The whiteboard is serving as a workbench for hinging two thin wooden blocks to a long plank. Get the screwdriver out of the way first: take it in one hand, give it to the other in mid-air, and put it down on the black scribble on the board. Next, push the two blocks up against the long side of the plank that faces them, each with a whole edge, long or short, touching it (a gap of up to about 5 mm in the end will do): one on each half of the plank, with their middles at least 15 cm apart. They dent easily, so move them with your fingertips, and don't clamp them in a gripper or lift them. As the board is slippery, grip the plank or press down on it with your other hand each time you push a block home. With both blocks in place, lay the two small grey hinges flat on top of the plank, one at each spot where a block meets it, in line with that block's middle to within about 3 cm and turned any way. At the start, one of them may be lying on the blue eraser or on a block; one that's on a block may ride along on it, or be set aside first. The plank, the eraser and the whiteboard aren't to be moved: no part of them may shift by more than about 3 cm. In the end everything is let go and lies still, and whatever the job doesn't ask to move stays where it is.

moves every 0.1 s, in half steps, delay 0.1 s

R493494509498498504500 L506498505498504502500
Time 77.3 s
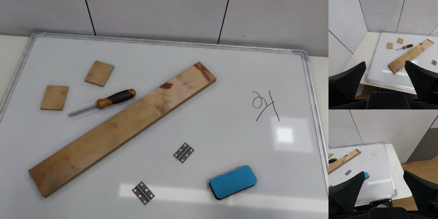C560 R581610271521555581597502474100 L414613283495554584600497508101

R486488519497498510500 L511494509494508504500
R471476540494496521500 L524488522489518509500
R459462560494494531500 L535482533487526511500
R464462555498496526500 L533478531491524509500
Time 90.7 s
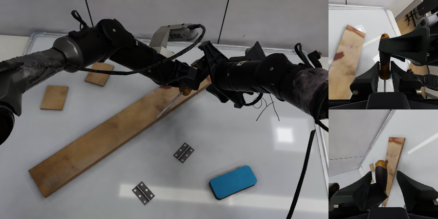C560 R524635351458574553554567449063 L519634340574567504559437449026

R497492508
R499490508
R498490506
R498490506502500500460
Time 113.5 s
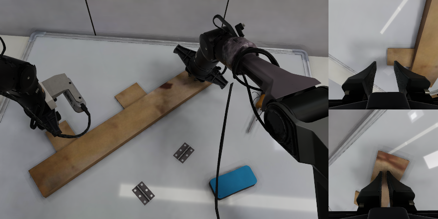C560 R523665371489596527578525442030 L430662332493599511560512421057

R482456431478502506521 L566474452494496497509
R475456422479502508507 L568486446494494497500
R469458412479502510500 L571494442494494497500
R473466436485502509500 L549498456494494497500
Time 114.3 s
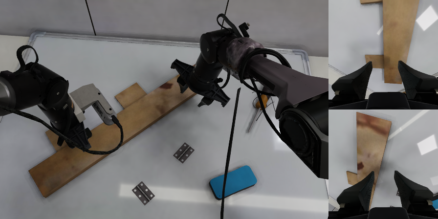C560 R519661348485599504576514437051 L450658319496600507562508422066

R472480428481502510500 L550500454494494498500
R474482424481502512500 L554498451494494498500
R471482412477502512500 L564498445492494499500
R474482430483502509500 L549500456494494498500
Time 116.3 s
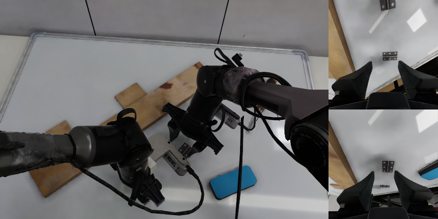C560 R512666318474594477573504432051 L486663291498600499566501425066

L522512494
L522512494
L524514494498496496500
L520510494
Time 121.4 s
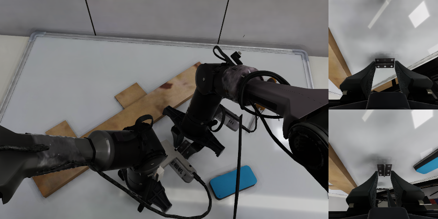C560 R512665315477592470573496432032 L487666287492599494567501426048

R500488502 L500490500
R500494500 L500496500
hold
hold
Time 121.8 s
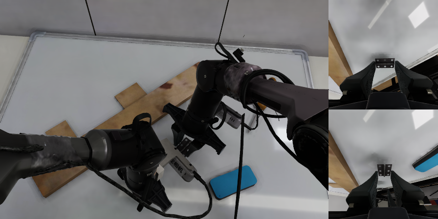C560 R513662315477593471573497432032 L488664287492600494567501426048

hold
R495494508500506500500 L491492507500502500490
R487488515500512500500 L479482512500504500490
R476480528500522500500 L456474526500510500490
R469478535500528500500 L433472536500512502490
R468484531498528500500 L428480532500514504490
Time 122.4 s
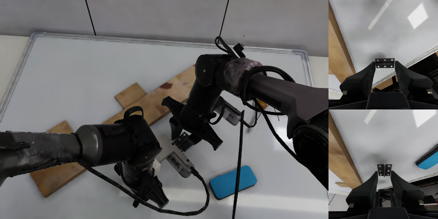C560 R510659319474593474568498426032 L485660289494600495566500425048

R466494529496528500500 L422490532500514504490
R466502531496530500500 L417496537500516504490
R463504533496532500500 L415500539500518504490
R461506533496534500500 L413504543500518504490
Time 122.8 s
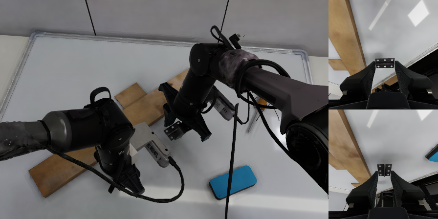C560 R505657326470593480553498415032 L472657296493600495561500421048

R457508536496534502500 L413506543500518502490
R459510536496534502500 L417506541500518502490
R457510540498534502500 L417514543502518502490
R455510544498536502500 L417520543502520502490
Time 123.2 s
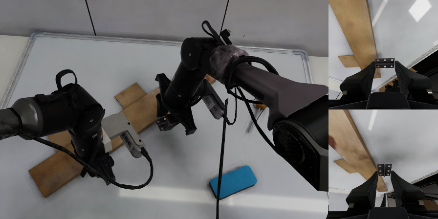C560 R500657332467593484536497407032 L459657302492599494555500417048

R455510542500534502500 L423522540502518500490
R452514548500538502500 L429536538502518500490
R448520554500544502500 L435548535502516500490
R450528556500544502500 L452554526502512500490
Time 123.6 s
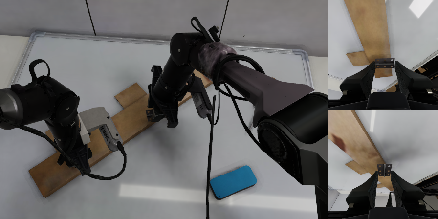C560 R493657339464593491516497401032 L447660308492600496549500413048

R454536552500540502500 L469558513500510502490
R469544535500528500500 L484546503500506502490
R480548522502518500500 L492536501
R487540511502508500500 L492524499
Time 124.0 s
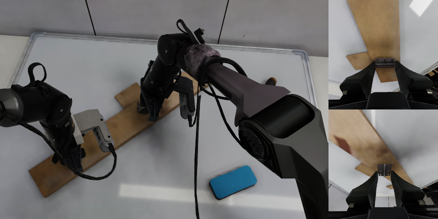C560 R488663345463593497498496400032 L444667310492600496547500412048

R491532509 L492518499
R494524504 L492514497498504502514
R494516502 L492512497498504502513
R494512502 L492512497498504502509
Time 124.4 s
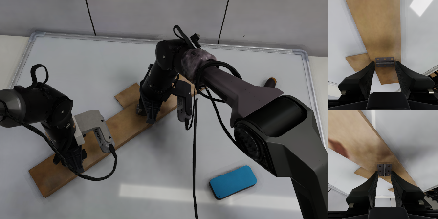C560 R488665346463593498497496400032 L445667310493600496547500412059

R494510502 L492512497
R494510502 L494510497
R494510502 L496506496
R496510500500500500514 L498504498
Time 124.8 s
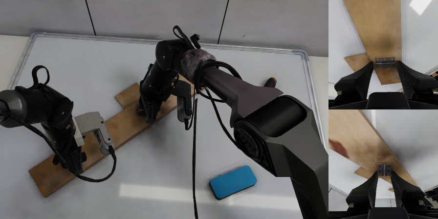C560 R487666346463593498497497400032 L444668310492600496545500411060

R496506500500500500514 L498504498
R498502500500500500509 L498504498
L498504498
L498504498
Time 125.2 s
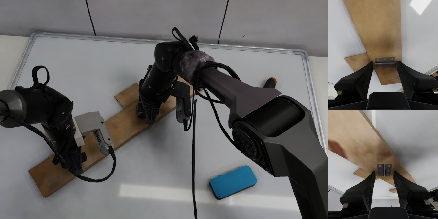C560 R487667346463593498497497400045 L444668310492600496545500411060

L498504498
L498488498
L498470498
R500488502502500502500 L500442500506500496539
R498474504504500504500 L502418506511500491540
R498472506504500504500 L505428508511500491525
R512448505508502505540 L509430513519498486506
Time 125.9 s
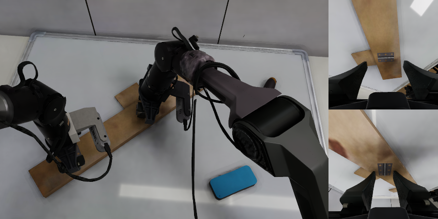C560 R487666346463593499497498400045 L443660311494600501544504410098

R526426504511504507540 L514428519528498480500
R552426496510508505540 L516430521532498477500
R569436490506512503522 L514438519530498477500
R577452488504514504509 L514448519526498478500
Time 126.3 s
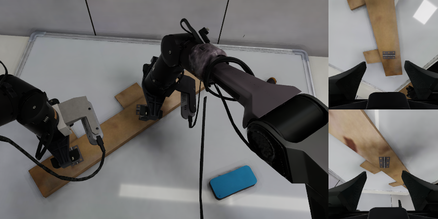C560 R492655345461592505494503400099 L445650314503599516544513411099

R581462485502514502500 L513458515521498482500
R581464483502514502500 L513468511515500487500
R581464483500514502500 L511474509513500489500
R557474489500508502500 L508480505509498491500
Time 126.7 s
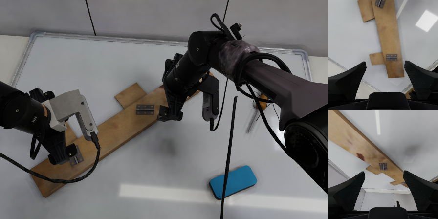C560 R505650342462592508486503401100 L446646316510596525545518412099

R551476490500508502500 L506486503505498494500
R547478488500508502500 L506488503503498494500
R549478486500508502500 L506490502502498494500
R543478490500506502500 L506490502
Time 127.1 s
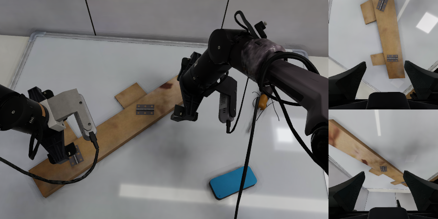C560 R512646340462592510482503402100 L446645316511596526545518413099

R537482491500506502500 L506490502
R529486492 L506492502
R525490492 L504494502
R523490492500504502500 L502496502
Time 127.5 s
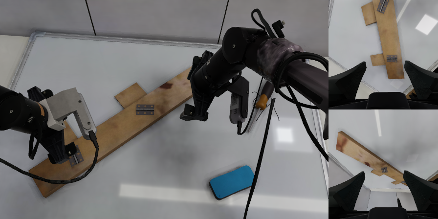C560 R517644340462592511480503402100 L446645316513596526546518413099

R523490492 L502496502
R523490492
R522488494500504502500
R516490495
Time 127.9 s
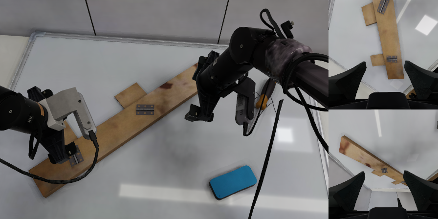C560 R520643339462592512478503402100 L446645316513596527546518413099

R512494495
R508496495
R508496495
R506496498
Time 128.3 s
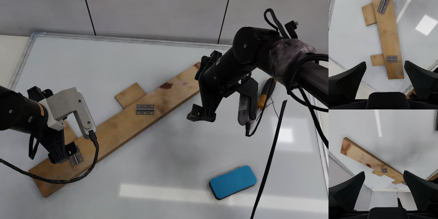C560 R520643339462592512478503403100 L447644316513595527546518413099

R506496498
R506496498
R504498498
hold
hold
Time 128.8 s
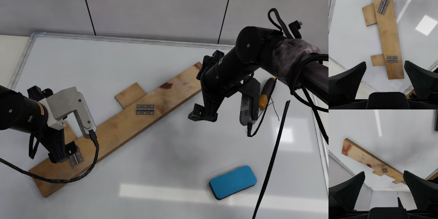C560 R521642338462592512477503403100 L447644316513595527546518413099

hold
hold
hold
hold
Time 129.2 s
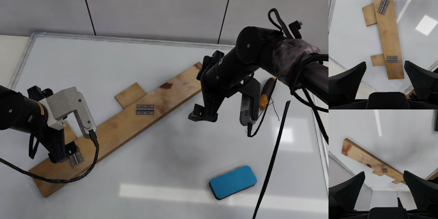C560 R521642338462592512477503403100 L447644316513595527546518413099

hold
hold
hold
hold
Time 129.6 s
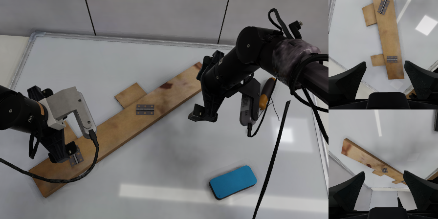C560 R521642338462592512477503403100 L447644316513595527546518413099

hold
hold
hold
hold
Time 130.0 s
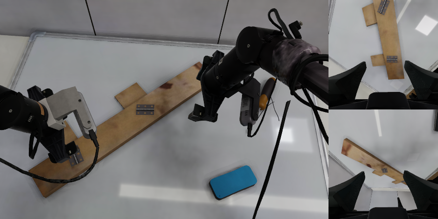C560 R521642338462592512477503403100 L447644316513595527546518413099

done
